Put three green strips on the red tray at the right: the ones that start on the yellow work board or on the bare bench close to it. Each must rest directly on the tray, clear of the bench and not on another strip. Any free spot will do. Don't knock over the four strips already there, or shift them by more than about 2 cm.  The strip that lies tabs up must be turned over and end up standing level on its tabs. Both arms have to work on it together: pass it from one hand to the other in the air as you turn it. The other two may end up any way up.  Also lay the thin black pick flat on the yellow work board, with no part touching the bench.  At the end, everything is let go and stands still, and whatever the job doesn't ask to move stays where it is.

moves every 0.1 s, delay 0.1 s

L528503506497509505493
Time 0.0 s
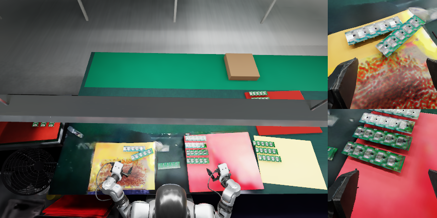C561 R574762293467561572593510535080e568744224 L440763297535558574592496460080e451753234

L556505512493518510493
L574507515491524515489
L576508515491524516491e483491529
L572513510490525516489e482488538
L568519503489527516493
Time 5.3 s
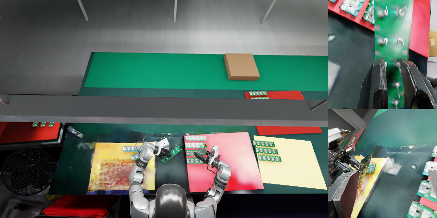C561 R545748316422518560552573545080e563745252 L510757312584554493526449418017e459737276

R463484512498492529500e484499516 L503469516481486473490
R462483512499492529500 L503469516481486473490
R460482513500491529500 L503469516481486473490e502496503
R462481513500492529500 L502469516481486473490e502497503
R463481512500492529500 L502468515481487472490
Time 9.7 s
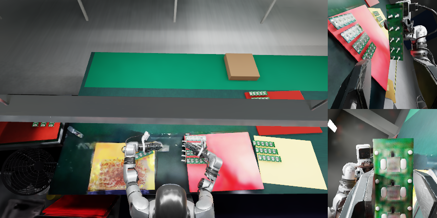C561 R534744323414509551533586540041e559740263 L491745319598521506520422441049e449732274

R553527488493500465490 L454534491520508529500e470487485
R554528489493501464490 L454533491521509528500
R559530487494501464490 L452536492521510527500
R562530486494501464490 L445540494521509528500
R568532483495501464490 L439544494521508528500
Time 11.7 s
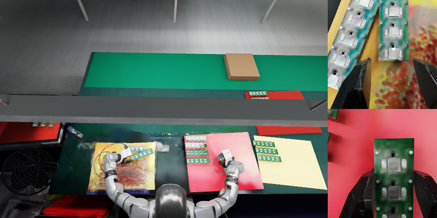C561 R597783305487592538596501529041e579730251 L442782311554582520536499407049e435731260

R503499499
R502499500
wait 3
R500506500 L505504501500501500506
R500512500 L510509503500501500506
R499513500 L513513504
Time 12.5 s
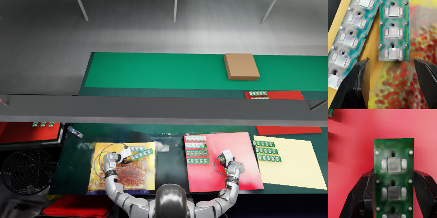C561 R599784304488592538596501528041e579731251 L443783311553582520536499407053e435732260

R497511501 L513514504
R498506501500499500506 L510514504
R497504501 L510514503
R497502501500499500526 L507509502500501500496
R496501501500499501526 L504504501
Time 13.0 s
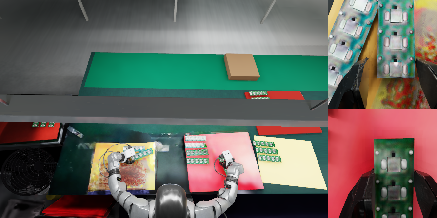C561 R599786304489592538596500528050e578731252 L447788313553582520536499407053e438734262

R496501501500499501515 L503501501500501500477
R496500501 L504501501500501500478
R497486497 L504491499500501500488
R497472494 L504482498499501500489
R487465494501494500500 L509471495500502499489
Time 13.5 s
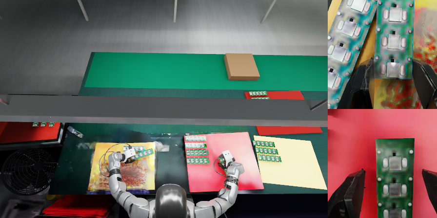C561 R599783302489592537596499529065e579731250 L447787312552583519536499407041e436733260

R476466498502490500500 L513465494502502498489
R458472500503482500500 L531470493505507497490
R447476501504478499500 L548475496509511495490
R438478502504474498500 L561482497512514495490
R436480501503473497500 L564486497513516495490
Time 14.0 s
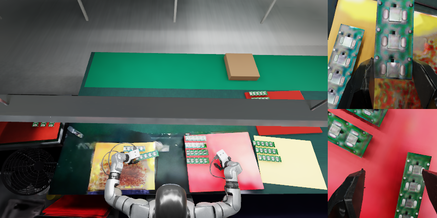C561 R582771303482591537584495554065e582729245 L461776309557580518524505403041e433732255

R436482500503473497500 L568490497513517495490
R436483500503473497500 L568493495513517496490
R437485500503473497505 L543494498509511498490
R438488499503473496505 L518496499505505500490
R438492498502473496500 L502499501
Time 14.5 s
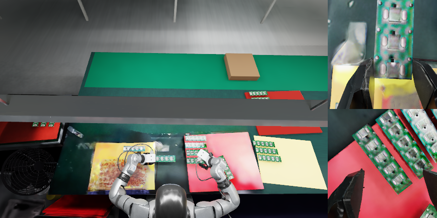C561 R553763305471590532554488583069e580727252 L484774307565574516505518402041e436736256

R437494497502472496500 L502498501
R438496497501473496500 L501498501
R438496497501473496500 L501498501
R439496498502473496500 L501498501
R441497499502473496500
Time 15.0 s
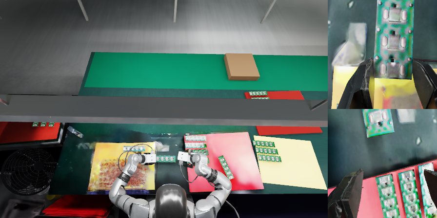C561 R524758305463591521512482598069e572725266 L484774307565574517504518402041e436736256

R463499500501483497500
R485501500500494498500
R498501501
R498498502
R497497503
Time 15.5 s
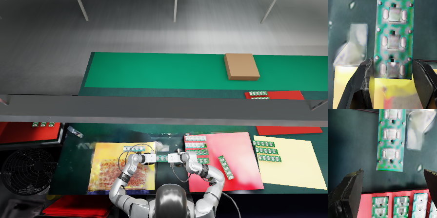C561 R516759304464592516497482598069e566724273 L484773307565574517504519402041e436737256

R497497503
R498497503
R499498502
hold
hold
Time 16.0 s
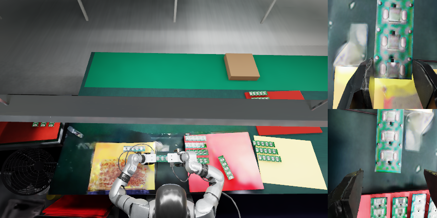C561 R515758305463591517497481598069e565725273 L484773307565574517504519402041e436737256

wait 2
R495513500500501501500
R491526501500503501500
R489534503500504501500
R491533505500503500500
R494522503500501499488
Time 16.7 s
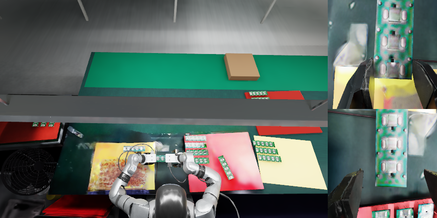C561 R511768306462591518501481598069e562729272 L484773307565574517505519402041e436737256

R498512501500500499488
R500506499500500499466
R500503498500500500471
R500503498500500500485
R500502498500500500490
